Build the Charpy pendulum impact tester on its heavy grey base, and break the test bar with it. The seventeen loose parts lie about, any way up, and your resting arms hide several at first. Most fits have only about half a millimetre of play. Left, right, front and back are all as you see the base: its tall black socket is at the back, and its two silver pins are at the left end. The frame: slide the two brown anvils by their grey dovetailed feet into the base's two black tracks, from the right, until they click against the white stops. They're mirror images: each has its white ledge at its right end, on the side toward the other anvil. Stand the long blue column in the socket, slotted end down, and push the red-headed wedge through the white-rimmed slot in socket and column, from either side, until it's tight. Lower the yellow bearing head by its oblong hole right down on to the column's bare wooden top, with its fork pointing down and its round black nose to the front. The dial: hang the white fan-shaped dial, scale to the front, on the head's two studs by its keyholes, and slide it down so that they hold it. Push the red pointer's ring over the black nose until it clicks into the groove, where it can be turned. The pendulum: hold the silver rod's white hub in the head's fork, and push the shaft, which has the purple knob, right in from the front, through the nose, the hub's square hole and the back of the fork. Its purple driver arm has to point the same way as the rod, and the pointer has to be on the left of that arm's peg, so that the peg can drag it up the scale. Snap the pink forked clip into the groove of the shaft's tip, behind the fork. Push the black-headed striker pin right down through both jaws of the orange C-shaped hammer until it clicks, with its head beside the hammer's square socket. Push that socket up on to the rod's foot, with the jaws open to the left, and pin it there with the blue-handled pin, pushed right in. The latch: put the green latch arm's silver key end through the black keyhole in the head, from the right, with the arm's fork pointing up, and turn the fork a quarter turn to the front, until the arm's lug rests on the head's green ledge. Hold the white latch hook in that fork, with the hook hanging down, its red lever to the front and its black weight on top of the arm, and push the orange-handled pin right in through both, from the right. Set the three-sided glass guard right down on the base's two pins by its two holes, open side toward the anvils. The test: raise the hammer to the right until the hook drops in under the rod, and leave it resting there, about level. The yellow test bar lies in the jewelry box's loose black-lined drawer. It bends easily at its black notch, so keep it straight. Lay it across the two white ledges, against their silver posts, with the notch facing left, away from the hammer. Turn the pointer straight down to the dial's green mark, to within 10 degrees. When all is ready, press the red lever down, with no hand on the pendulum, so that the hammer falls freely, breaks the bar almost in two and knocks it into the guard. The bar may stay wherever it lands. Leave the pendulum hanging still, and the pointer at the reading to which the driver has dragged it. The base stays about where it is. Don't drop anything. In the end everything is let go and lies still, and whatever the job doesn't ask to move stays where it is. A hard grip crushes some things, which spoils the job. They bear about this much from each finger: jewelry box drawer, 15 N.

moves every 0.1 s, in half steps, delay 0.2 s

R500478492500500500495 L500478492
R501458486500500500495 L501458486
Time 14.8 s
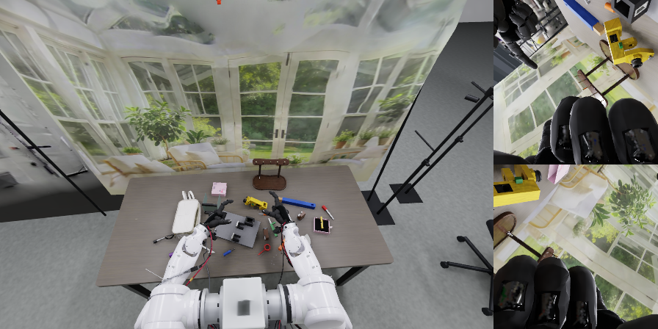C549 R517761403406500533467495406098e573755276 L473763389600499494506507600093e403753278

R520442473496498492480 L479442479495500510482
R536442464493494484483 L457438476489498517482
R552442459493492476493 L441436477487496523493
R558448459491492473500 L439442477485496525500
R558454461489494473500 L437448476484498527500
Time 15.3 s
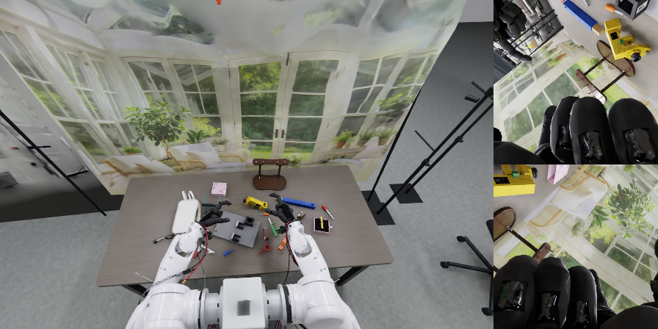C549 R521751397405508531469494405074e579751272 L468752385600507495504514599074e396749275

R556458461491494473500 L439454477484498527500
R540472472495496482500 L457468486491498520500
R542476472493496482500 L457470486489498519500
R548474465489494477500 L445470481483498523500
R542474474493496482500 L453470487491498520500
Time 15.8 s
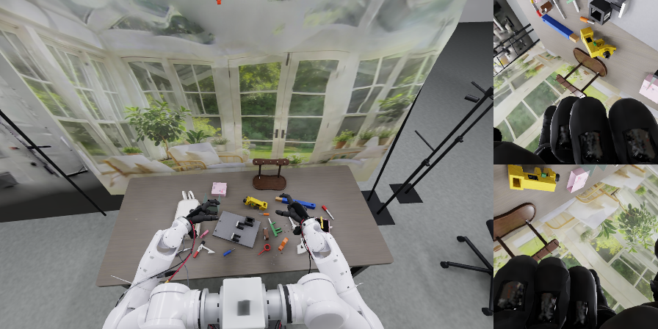C549 R533741389407528525472493404074e593740267 L456742381597525496498525597074e383738273

R544478474493496482500 L453474487491496520500
R550478465489494477500 L445476479483496523500
R544478474493496480500 L453476485489498519500
R544480474493494480500 L451476487489498521500
R552480465489492477500 L441480481483496525500
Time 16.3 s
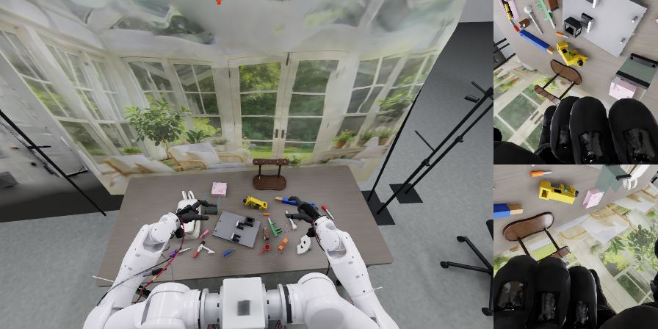C549 R544736381412545517475488404074e600730263 L443736376591541493490538592074e374727273

R544480474493496482500 L451478487489496521500
R546482475493496480500 L453482485489498521500
R552484465491494475500 L441484481483498525500
R544484474495496482500 L449484489487496521500
R544486472493496482500 L449488489489496521500
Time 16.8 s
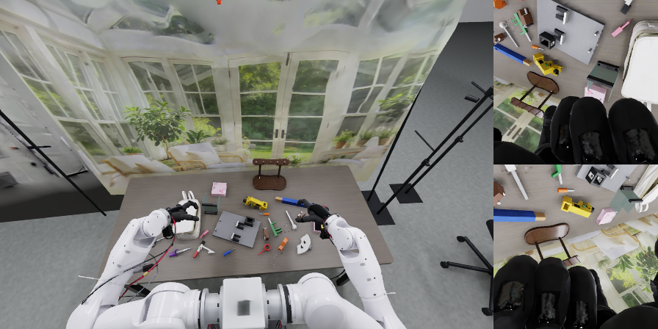C549 R554732374421560508478485404074e603725261 L432732372582556489481546587074e368715274

R554488465489494475500 L441492481483496525500
R546486475493496480500 L451492487487496519500
R545490477493496482500 L453496487489496519500
R546496471491494479500 L449502483487496521500
R546494475493496482500 L451498487487496521500
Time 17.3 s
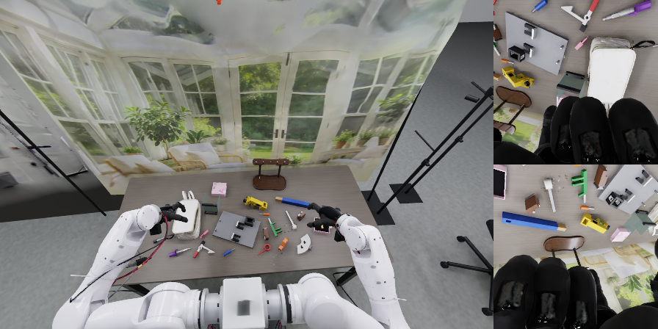C549 R567728365434575499480481404074e604721259 L417729367569570482468552579074e365703276

R527496485497498490500 L472498492491498512500
R523500487497500490500 L490500497
R523502485495498490500
R523500487495498490500
R519500489496498492500
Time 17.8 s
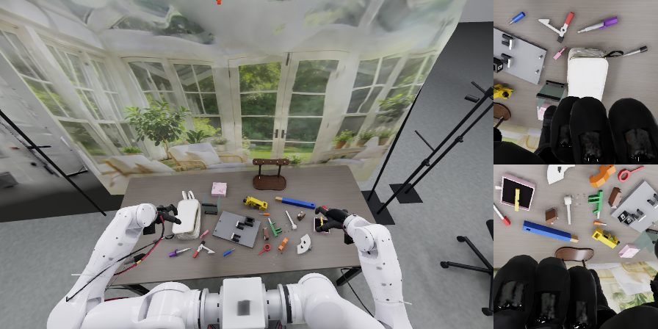C549 R574728361443582493481479404074e605720259 L410729365562576478461554574074e364699276

R517502491498498494500
R515502491498498494500
R515502491496500494500
R515500491496500494500
R512500493
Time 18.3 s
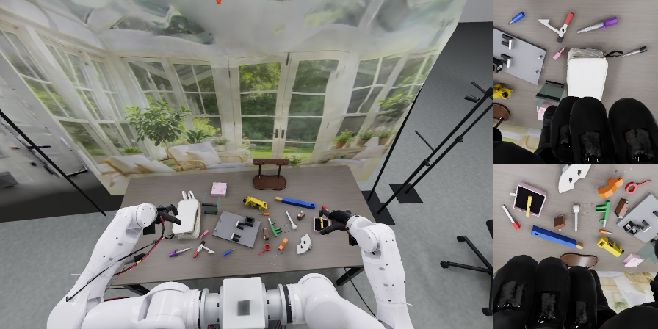C549 R579728358450586490481477404074e605719258 L410729365562576478461554574074e364699276

R508500496
R504502498
hold
hold
R504506502514498497486
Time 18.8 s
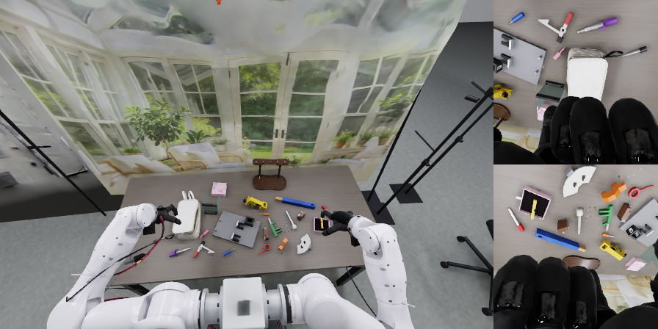C549 R580728357452587489481477405074e604720257 L410729365561576478461554574074e364698276

R506508506530498496486
R504512504536500498495
R502512506536500500500
R501526518532506498500
R498542532530512494500e427558476
R490552539522514493500e438552491
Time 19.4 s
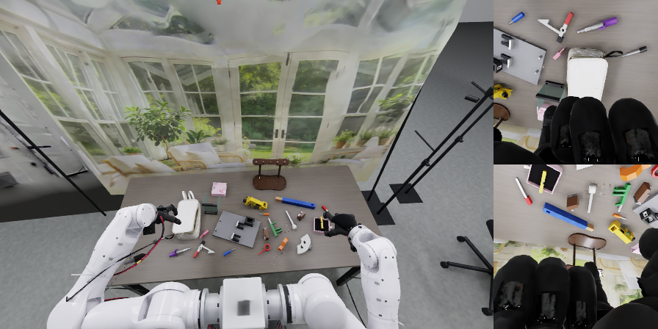C549 R582730359456589512481504402060e594729249 L410729365561576478461554574074e364698276

R484556543514516495500
R486536529508510498500
R484538531504508498500
R492546542502516492500
R486538531500510496500
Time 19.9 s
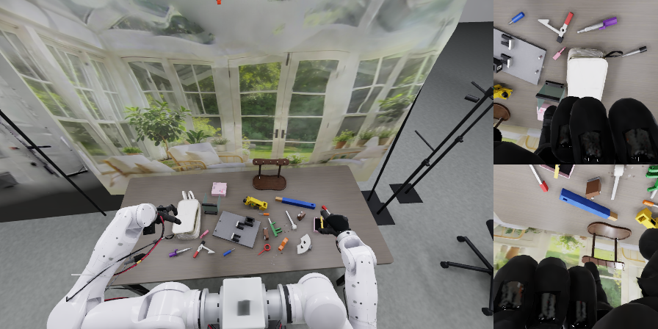C549 R583741368465589531470520407060e583738247 L410729365561576478461554574074e364698276

R482536531496510498500
R492546542494518494500
R486536533496510496500
R484538533494510496500
R492546542490518491500
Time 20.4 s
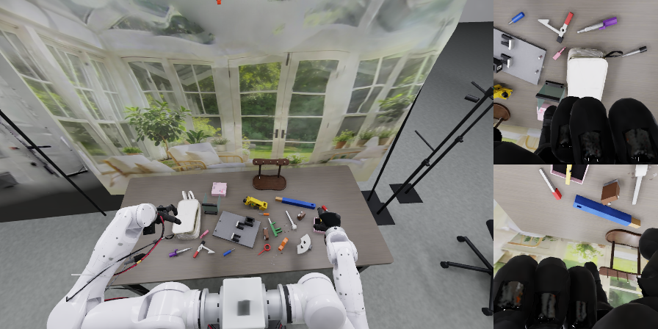C549 R582752377475591533458521412060e583742253 L410729365561576478461554574074e364698276

R484536533492510494500
R484534537490510493500
R492546544486518491500
R486534537490510493500
R484534537490510493500
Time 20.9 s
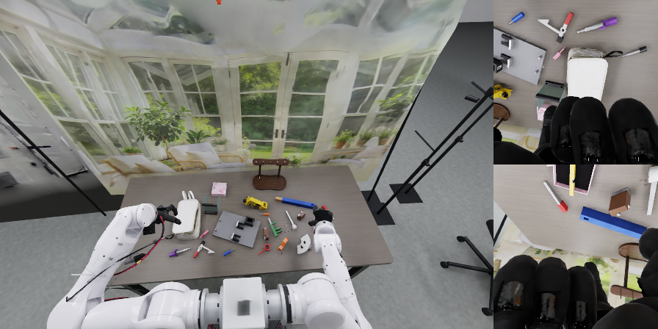C549 R581762385486595528447517417060e586745264 L410729365561576478461554574074e364698276

R492546544485518489500
R486536535488512493500
R484532539486510493500
R490544543481516489500
R486532537486512493500
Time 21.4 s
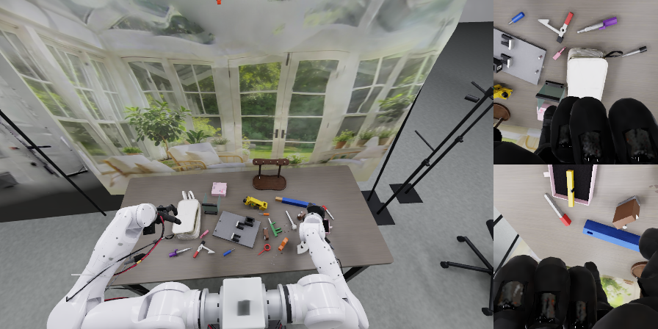C549 R579772393496598518438512422060e584748281 L410729365561576478461554574074e364698276

R484532539484512493500
R489546545477518489500
R486532535484512493500
R486524533488510493500
R492530532484512491500
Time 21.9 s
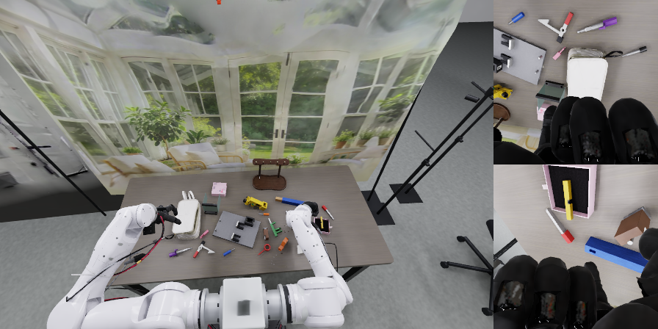C549 R577782402506600501429505430060e577750300 L410729365561576478461554574075e364698276

R486534533482510493500
R491518524490506495500
R495514518492506496500
R497516516492506496500
R493516518492506498500
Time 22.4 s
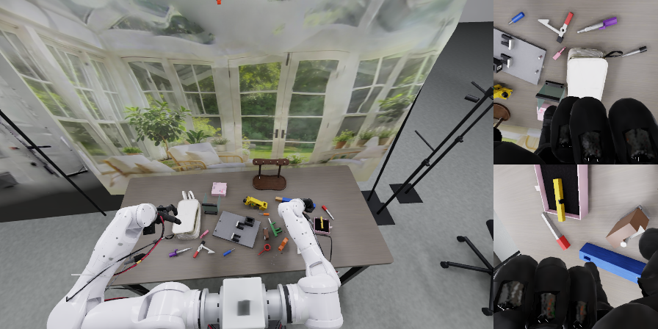C549 R576789408512599489424502435060e569749312 L410729365561576478461554574075e364698276

R493512516494506498500
R495508514494506498500
R495508512494504498500
R495508512494504496500e471496520
R495510512494504496500e469496518
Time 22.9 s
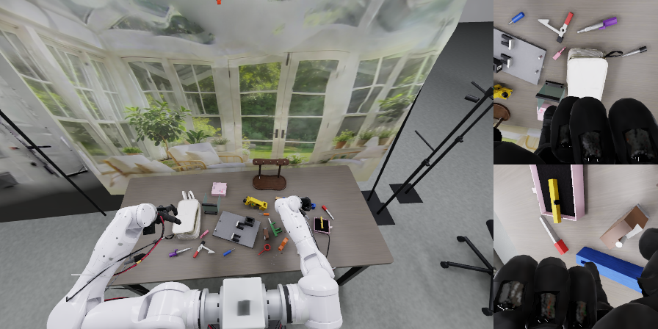C549 R575793411514597482421500439060e564747319 L410729365561576478461554574075e364698276

R494508508
R498502506
R500498504
hold
hold
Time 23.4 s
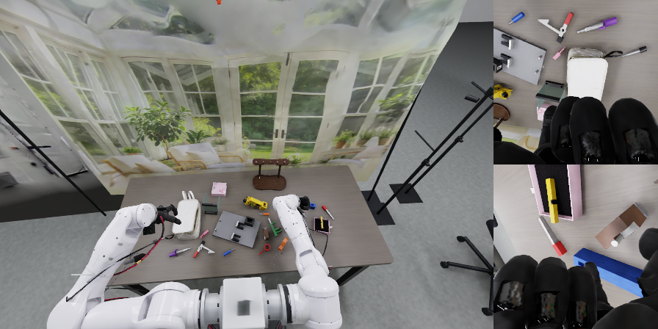C549 R574794412516596479419500441060e560747322 L410729365561576478461554574075e364698276

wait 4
R500506498
R500512498
R500518496
R500520494
R500516494
R500516494
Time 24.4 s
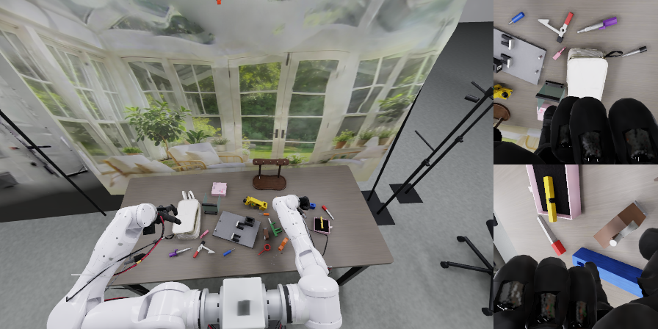C549 R575796413516597479419501441060e559747322 L410729365561576478461554574075e364698276

R500518494
R498520492500500502500
R498520492e491510487
R500516494e489508489
R498516494
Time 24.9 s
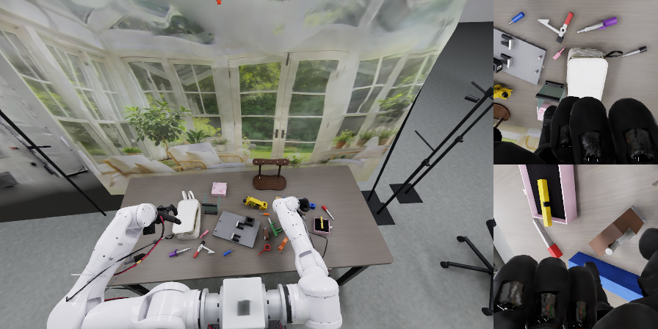C549 R575799412516597479419501441060e559747321 L410729365561576478461554574075e364698276

R500518494
R502518494
R500514494
R500514496
R500518496
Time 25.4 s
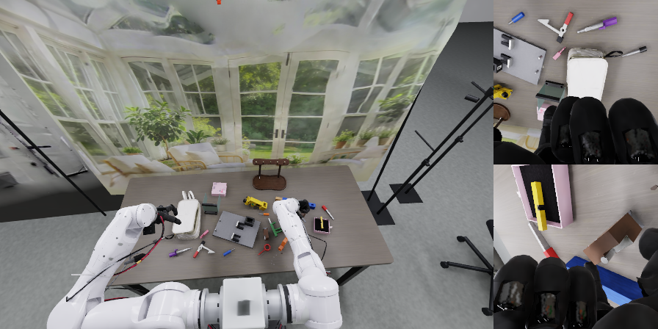C549 R575802412516597480420500441060e557748320 L410729365561576478461554574075e364698276

R500520494
R500514494
R500512496500500500487
R500510496500500500487
R500512494498500500495
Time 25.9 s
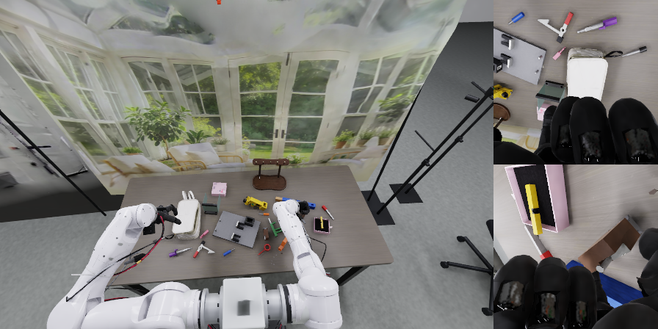C549 R575805411516597480420500441060e557749320 L410729365561576478461554574075e364698276

R498510496
R498508496
R498504498
hold
hold
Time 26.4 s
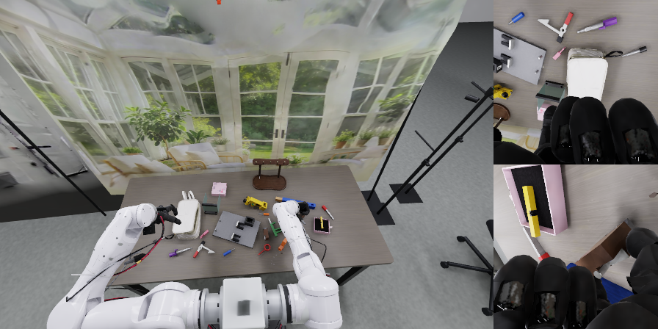C549 R575806411516596479420501440048e556749320 L410729365561576478461554574075e364698276

R498502498500500502460
R500502498500500502460
R500500500500500500468
R502500500500500500468
R502500500500500500468
hold
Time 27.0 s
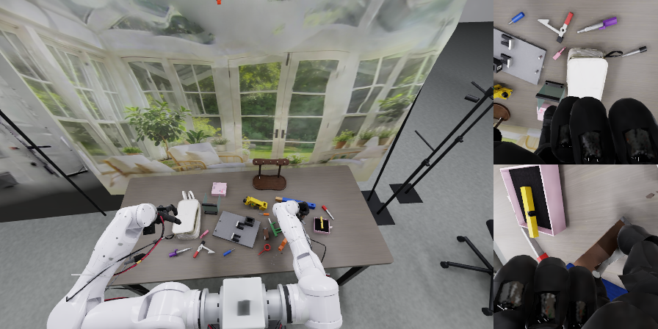C549 R575807411515597479420500440036e557749319 L410729365561576478461554574075e364699276

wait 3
R500478500 L499516512499492486500
R500456500 L501534524495486474500
R498432504 L500546528492482467500
R496424504502496500490 L499546526492482469500
R496444504 L499532518495488480500
R478458499502484498490 L507538520493488478500
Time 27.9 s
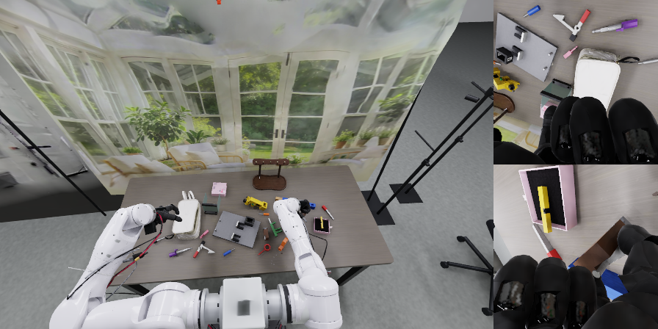C549 R575798410515596478420499440036e559749319 L410735370575563482464563569075e364701276

R458464492500470498490 L514548529492484471500
R447470489502462500490 L518562533488482469500
R449478487502462502490e506520460 L524562535488484469500
R467490490500476500490e496516472 L517542523493490482500
R465492490500478502490 L525538523493492482500
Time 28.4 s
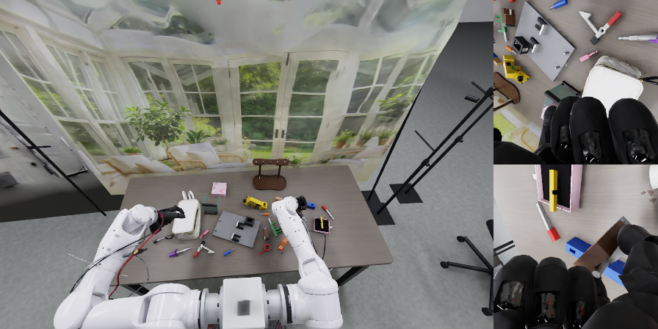C549 R568788410519597482432500427036e562750315 L413745376589545488471573561075e365703278

R454490491500470500490 L532544530491490477500
R464490492502476500490 L529540522491494481500
R464492492500476500490 L531538522493494484500
R459490490500470500490 L536542528491492481500
R464490492500476500490 L535538520491494485500
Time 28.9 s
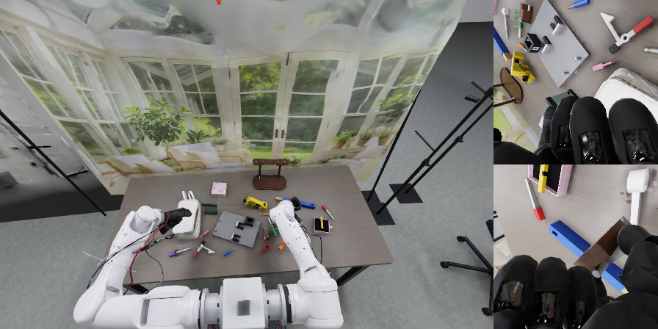C549 R558786407522597487453499412036e564753308 L419756382596526494481583553075e369716285

R467490490500476500490 L537536520493496488500
R458488492500468500490 L543540524493496486500
R466492492500476500490 L537536516493498488500
R466492492500476500490 L537534516492498492500
R456490492500470500490 L547538521490496491500
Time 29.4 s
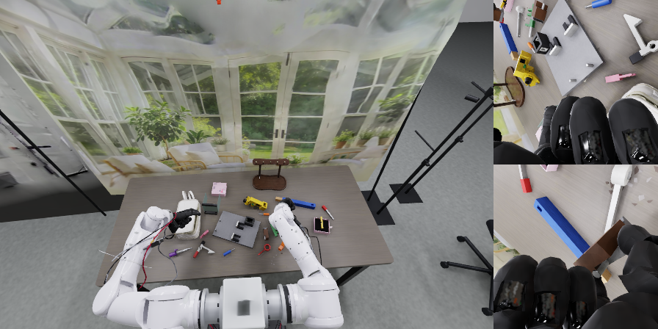C549 R549784405525597492475499403036e568753304 L428766388599513496490588546075e376727291

R466492492502476500490 L543532514492498492500
R467494490502476500490 L543530514492500492500
R459496490500470500490 L547536519490498493500
R464496492500476500490 L543530512492500494500
R466496492500476500490 L543530512494500496500
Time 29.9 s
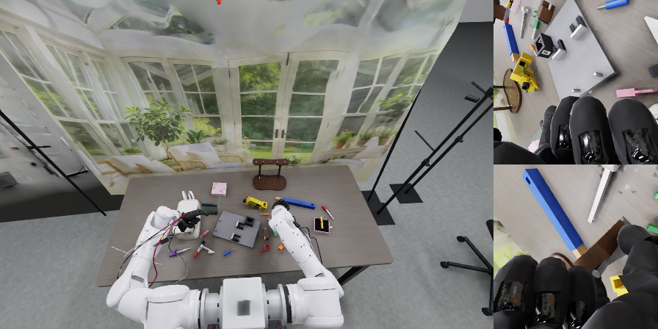C549 R540782403525597498498499400036e571752302 L438774392600506498495592540075e382733297

R459496490500468502490 L551536517492500496500
R466498492500476500490 L545528511492500496500
R468500492500478500490 L545528511492500498500
R456500492500470500490 L551534513492500500500
R466496494500476500490 L548528507494502500500
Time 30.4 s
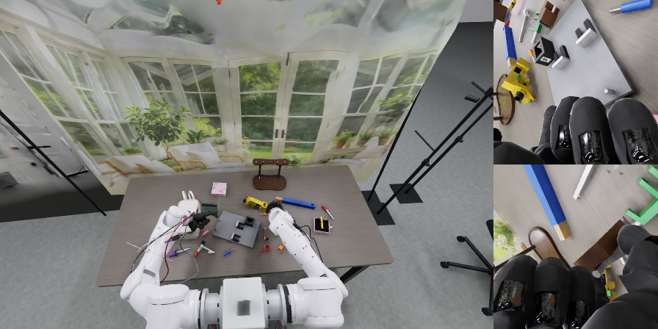C549 R532782402525597503519498402036e574751301 L448781394600502497499594534075e389738302

R468498494502476500490 L546528509494502500500
R458500494502470500490 L551534513492502500500
R466500492500476500490 L548526509492502500500
R464500494500474500490 L522510505
R454504493500466500490 L502502504
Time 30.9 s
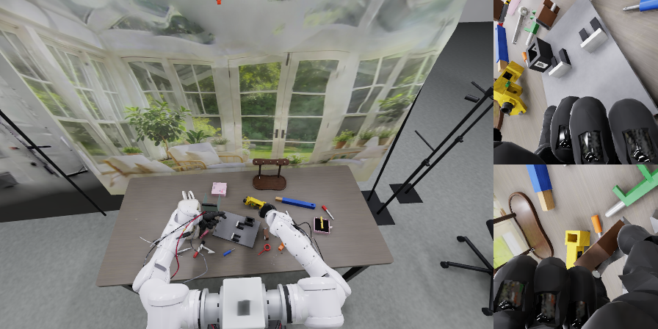C549 R521783399523597509544498410036e577750302 L461790397600501496500596528075e397741309

R446508491500462500490
R448506491500462500490
R450506491500462500490
R450506493502462500490
R450508493502462498490
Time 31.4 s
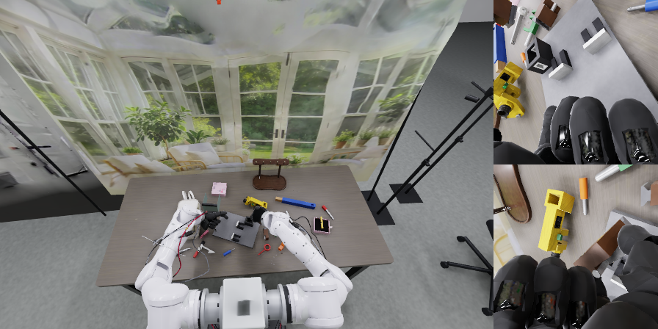C549 R509785396518597515569498428036e579747306 L462790398600502496499596527075e399742310

R448510491500462498490
R448516493500462500490
R446524493502462500490e501472548
R468538498500478498490e504476536
R492544504500492496490
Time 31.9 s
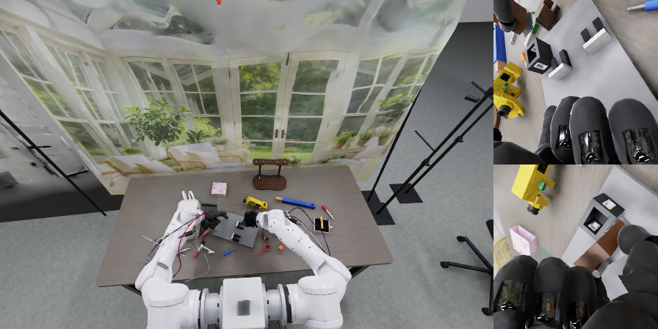C549 R496788393511597520590499456036e579744313 L462790398600502496499596527075e399742310

R502540506
R498532502502498500490
R496518502
R496514502
R498514504
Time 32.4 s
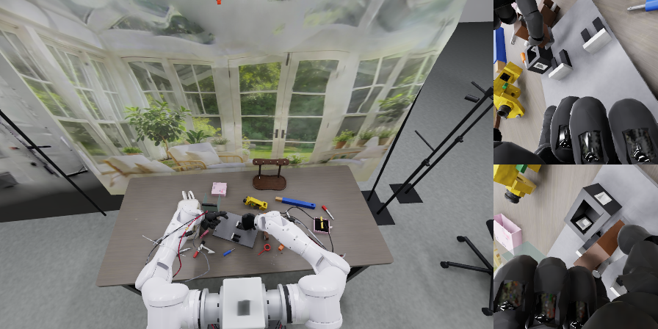C549 R494797394511597521593498462036e578742317 L462790398600502496499596527075e399742310

R498514504e499494510
R498512504e501492510 Le492492504
R500512506 Le492492504
R502514506
R500510506
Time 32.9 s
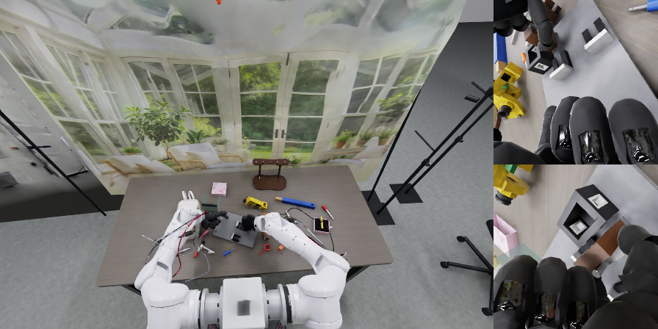C549 R493801394510597521593498462036e578741318 L462790398600502496499596527075e399741310

R496502502
hold
hold
hold
hold
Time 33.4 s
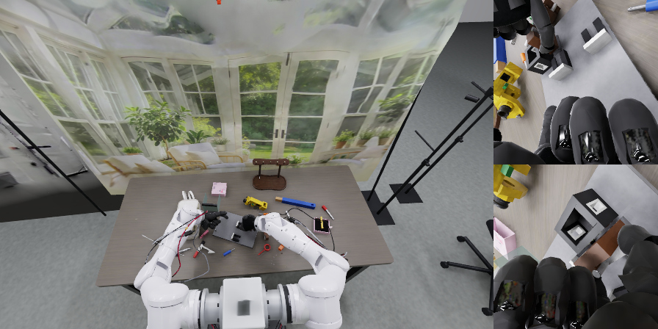C549 R494803395510597521593499462036e578741318 L462790398600502496499596527075e398741310

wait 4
R496500500
R492500502498500502490
R492500502
R492500504
R494500502
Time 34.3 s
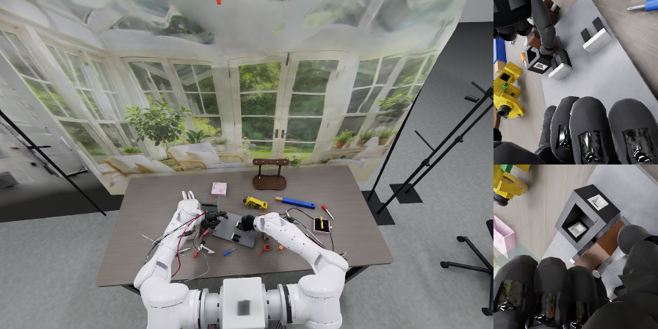C549 R493803395510597521593499462036e577741318 L462790398600502496499596527075e398741310

R496500502
R498500502
R498500502
R498500502
R498500502
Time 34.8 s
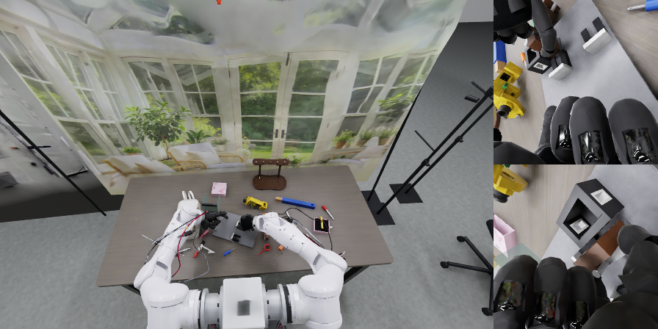C549 R491803395510597521593499462036e576742319 L462790398600502496499596527075e398741310

R496500502
hold
R494500502
R492500504
R490500503
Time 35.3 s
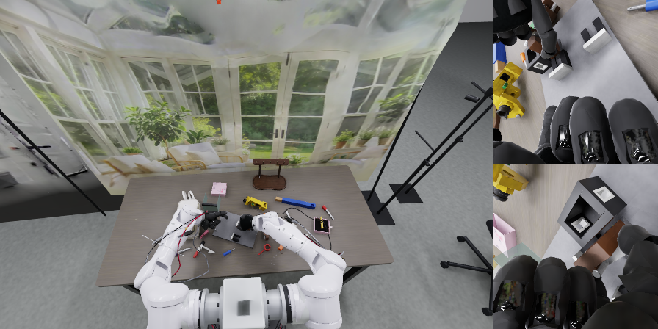C549 R491803395510597521593499462036e575742319 L462790398600502496499596527075e398741310

R492500504
R492500504
R492500504
R492500504
R492500504
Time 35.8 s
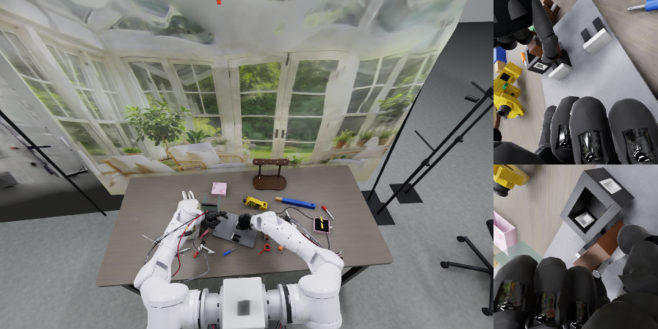C549 R488803396510597521593499462036e573742320 L462790398600502496499596527075e398741310

R490500503
R490500503
R492500504
R492500504
R492500504
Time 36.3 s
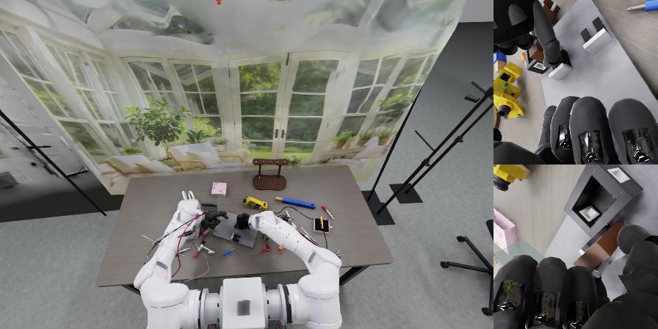C549 R486803397510597521593499462036e571742321 L462790398600502496499596527075e398741310

R492500504
R492500504
R492500504
R492500504
R494500504
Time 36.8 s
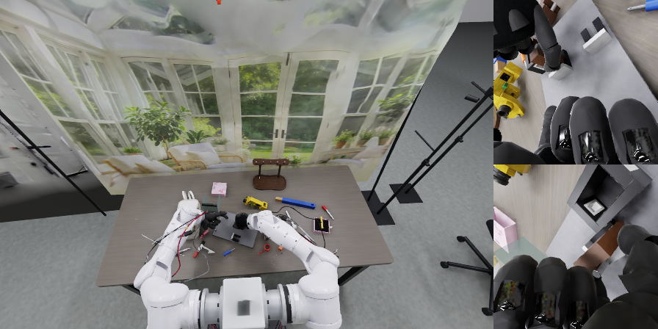C549 R484803398510597521593499462036e570743322 L462790398600502496499596527075e398741310

R496500502
R496500502
R496500502
R496500502
R496500502
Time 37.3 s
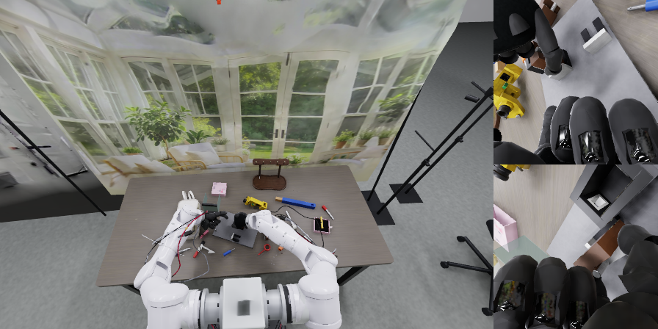C549 R482803398510597521593499462036e568743323 L462790398600502496499596527075e398741310

R496500502
R500500500
hold
R502498500
R500498500
R500498500500500500520
R500500500500500500520
R500498500500500500517
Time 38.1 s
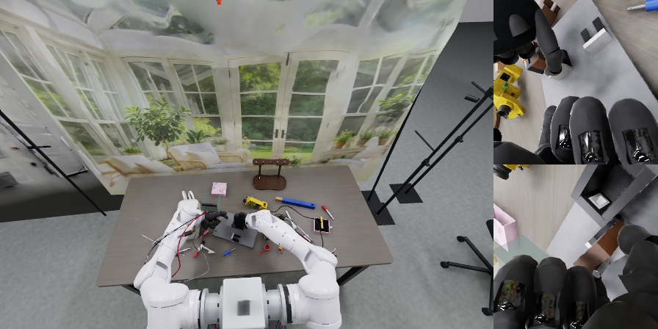C549 R482802398510597521593499463036e568743323 L462790398600502496499596527075e398741310

hold
hold
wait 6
R498482496
R496462492
R501456490500498502494
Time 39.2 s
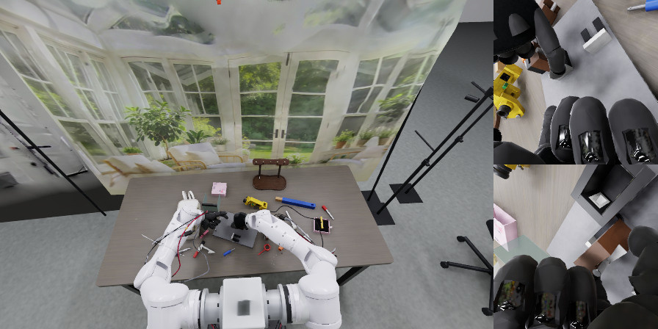C549 R482802398510597521593498462050e568743323 L462790398600502496499596527075e398741310

R507462490498496502494
R512466493
R510464495500496500500
R533464492496486502500e543464514
R557468489490480503500e561446517
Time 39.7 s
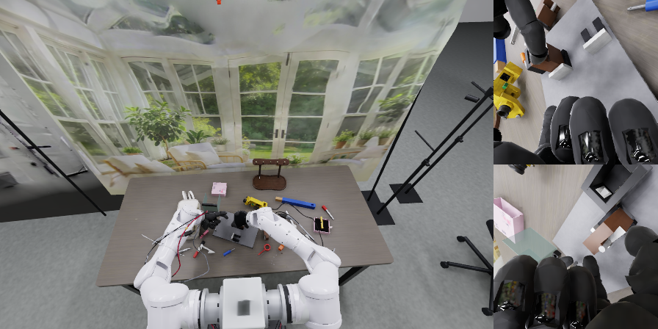C549 R483793395509598519593498465046e572741323 L462790398600502496499596527075e398741310

R552480503496488498500
R552490499496486500500
R557494485490478503500
R556500497492488500500e537452512
R556504499494488498500e533448516
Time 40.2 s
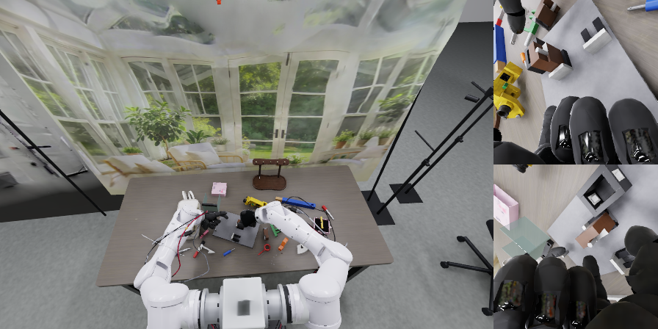C549 R491787392504599515597499478046e581734325 L462790398600502496499596527075e398741310

R563508490492478500500
R556510499494486498500
R548516501494490500500
R540520492492486502500
R550524497492488500500e509466517
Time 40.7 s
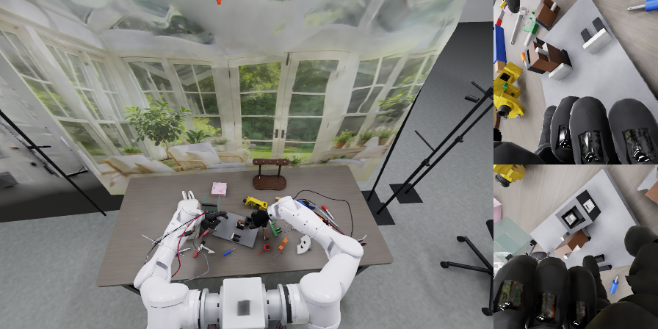C549 R506788390501600507600500493046e589723327 L462790398600502496499596527075e398741310

R530512500496492500500e505470514
R526512501498494498500
R520514499498494500500
R520518499498494500500
R514514499
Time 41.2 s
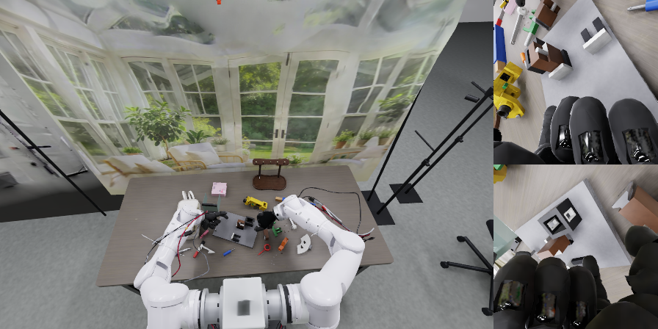C549 R513792389499600502600501502046e590718330 L462790398600502496499596527075e398741310

R512512499498496500500
R512510497e495486512
R512512501498496500500e495484514
R514512501498494498500
R510508501
